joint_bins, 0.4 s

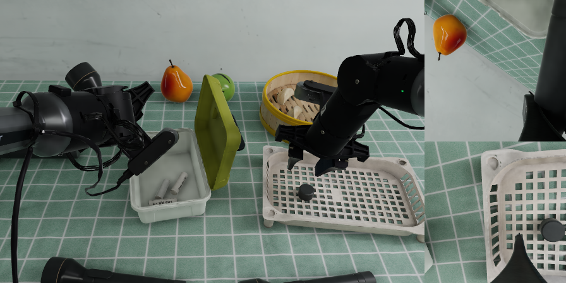R joints 18 116 -89 3 50 26, 440 -147 82, 25 14 -96, -16 -97 -18, 43. L joints -26 110 -76 67 34 58, 499 177 141, 78 19 -60, -51 75 -42, 22. Camera 12 30 522, 74 -3 -67, -2 -100 2

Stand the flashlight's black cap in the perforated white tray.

127 121 130 139 124 140 113 154 109 138 51 142 186 0
